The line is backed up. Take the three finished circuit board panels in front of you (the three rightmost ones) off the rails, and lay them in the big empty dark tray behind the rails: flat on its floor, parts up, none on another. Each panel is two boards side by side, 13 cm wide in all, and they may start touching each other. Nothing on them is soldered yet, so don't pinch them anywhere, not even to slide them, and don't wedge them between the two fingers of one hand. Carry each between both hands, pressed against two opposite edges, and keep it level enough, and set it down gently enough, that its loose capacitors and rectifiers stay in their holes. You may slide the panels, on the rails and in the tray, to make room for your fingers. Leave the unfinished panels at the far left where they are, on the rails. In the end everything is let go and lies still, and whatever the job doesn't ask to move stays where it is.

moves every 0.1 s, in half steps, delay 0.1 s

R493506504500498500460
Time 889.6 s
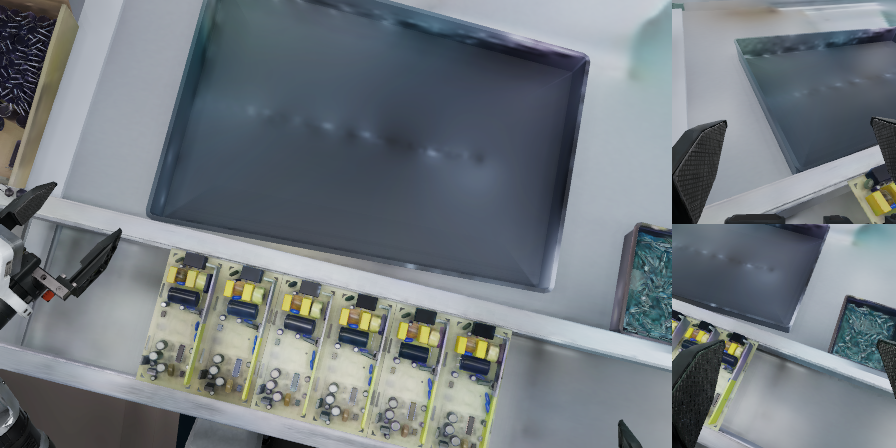C580 R566650238487558581599503514083e559644173 L436672287558526577581494442082e429678215

R483512508500496500460
R463528515498490500460
R443542520494484501460e498512500
R431552523492478500464e495510497
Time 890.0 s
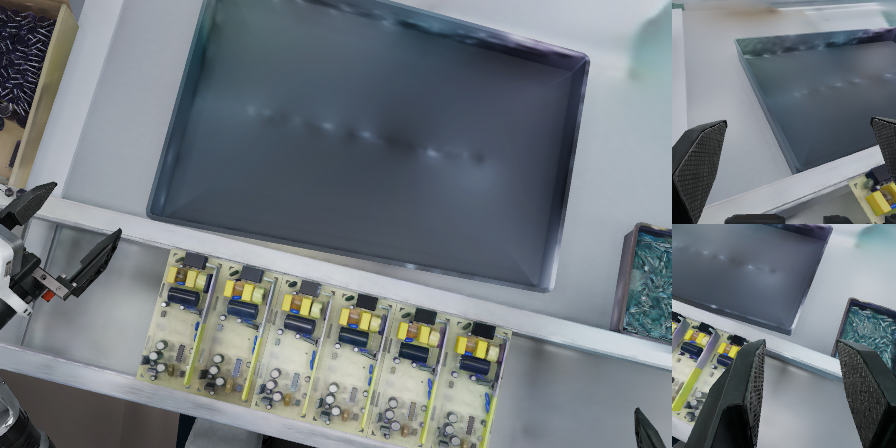C580 R563653240486558580599502516020e560646174 L436672287558526577581494442082e429678215

R426552524494476501480
R438540523498478500500
R437542522496478501500
R435548522494476499500e502496501
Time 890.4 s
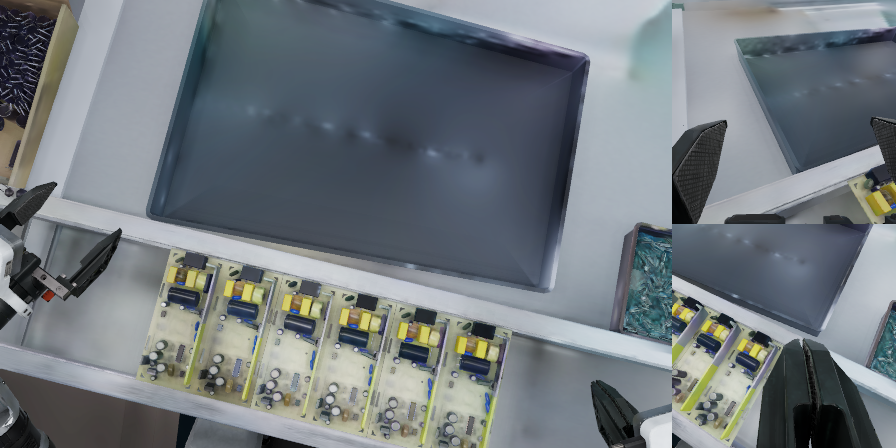C580 R554660244478560577596502527000e560648174 L436672287558526577581494442082e429678215

R437544520494478501500e502492501
R434546518496474501500
R431546521496472501500
R446538513496476499500
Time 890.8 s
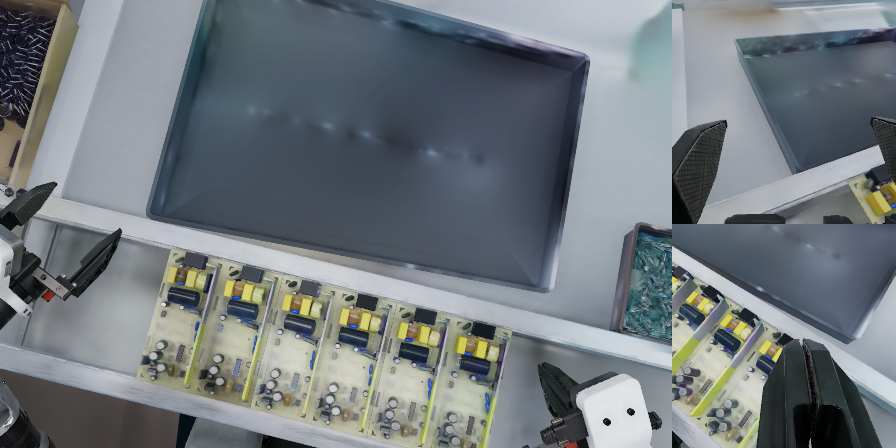C580 R542669248466562571591503541000e561648176 L436672287558526577581494442082e429678215

R450538508493474498500
R450540506495468497500
R446544505495458495500
R446546499492454494500
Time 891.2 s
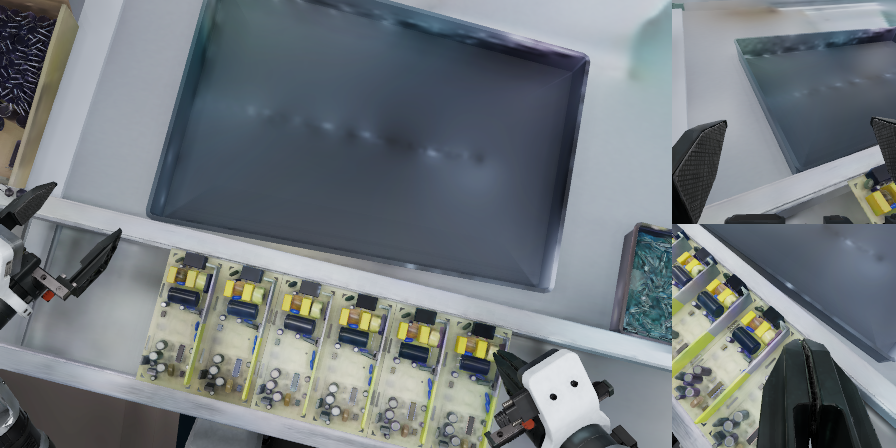C580 R534676250456565562583503556000e564648181 L436672287558526577581494442082e429678215

R452542495492454494500e522474538
R455540494492454494500e523468542
R455536494493454496500
R455534494493454496500
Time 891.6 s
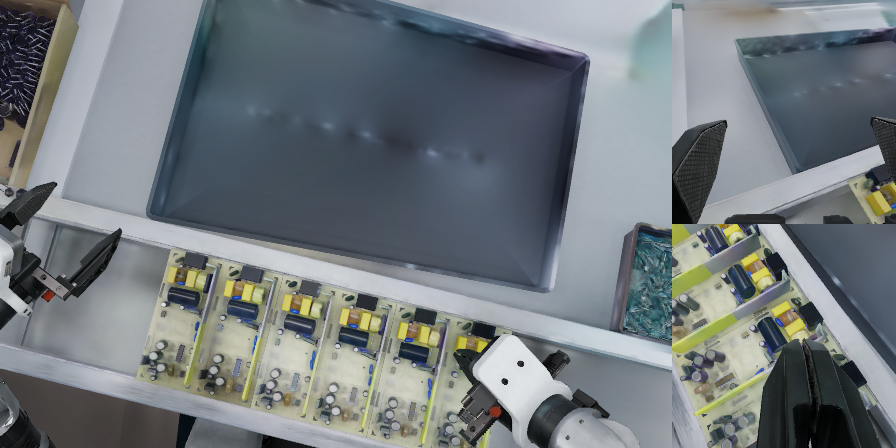C580 R527682250446570547567502574000e567645187 L436672287558526577581494442082e429678215

R458536488493456496500
R463536484490458494500
R473528484493470496500
R480524486493474496500
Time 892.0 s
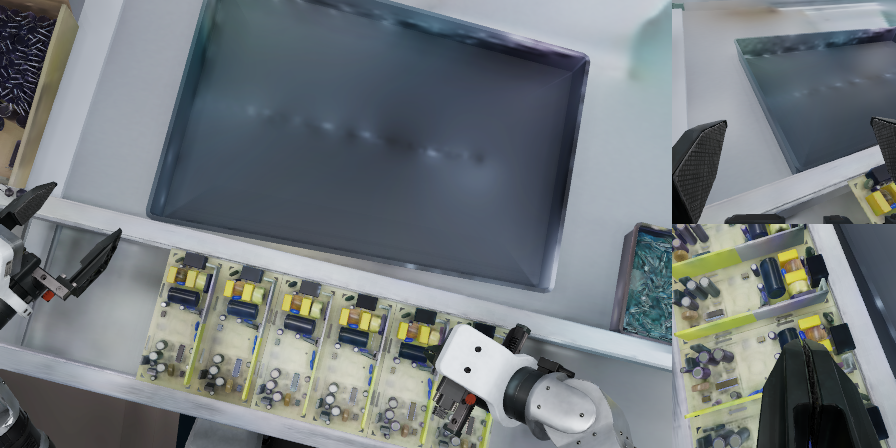C580 R520687249438573529544502590000e569645197 L436672287558526577581494442082e429678215

R483520488495478497500
R482514494497478497500
R484514492497480497500
R486510493497484497500
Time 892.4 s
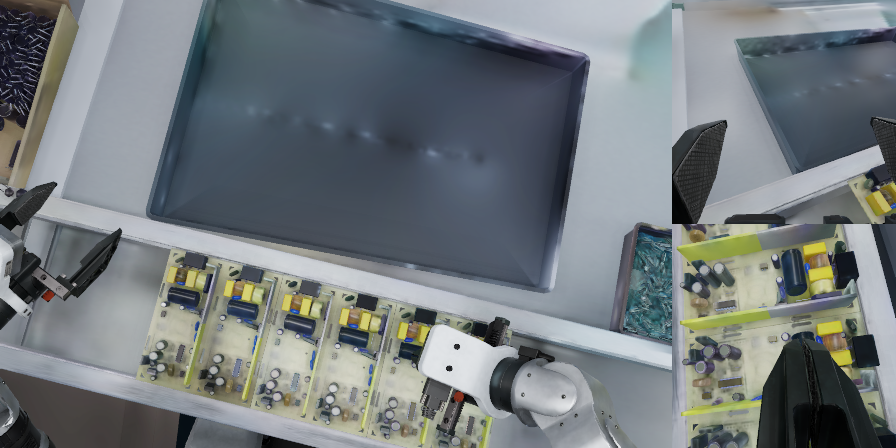C580 R518691248437575520534503594000e569647201 L436672287558526577581494442082e429678215

R488508493500484498500
R488506495500484498500
R487506497501482498500
R489502498501488498500
